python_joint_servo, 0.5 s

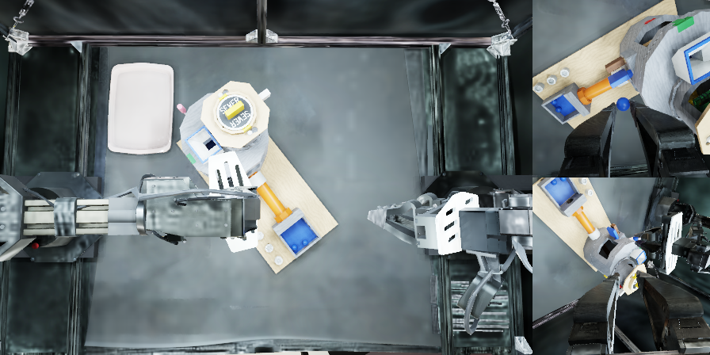R joints 0 -38 22 0 62 -100, 3 -164 352, 1 68 -73, -18 72 67, 18. L joints 1 14 -14 10 92 167, 41 43 214, 17 6 -98, 96 23 18, 14. Camera 7 6 846, 10 -2 -99, 0 -100 2
right.servo_j([0.001, -0.661, 0.384, -0.002, 1.079, -1.738])
right.gripper.move(0.018)
left.servo_j([0.014, 0.249, -0.252, 0.168, 1.609, 2.911])
left.gripper.move(0.014)

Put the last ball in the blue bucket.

left.servo_j([0.308, 0.064, -0.081, 0.042, 1.578, 2.743])
left.gripper.move(0.000)
